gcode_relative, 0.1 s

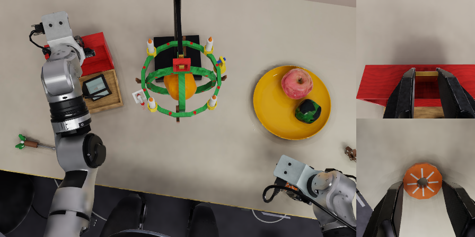R 227 -277 15, 6 17 -98, 95 -32 0, 40. L 439 288 120, 64 31 -70, 43 -90 0, 22. Camera 136 -17 828, 23 5 -97, 19 -98 0

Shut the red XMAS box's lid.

T1 G91 G1 X0.0 Y0.0 Z0.0 A0.0 B0.0 C0.0 S0.0
T2 G91 G1 X-5.4 Y-1.8 Z2.9 A1.4 B-2.7 C0.4 S20.1
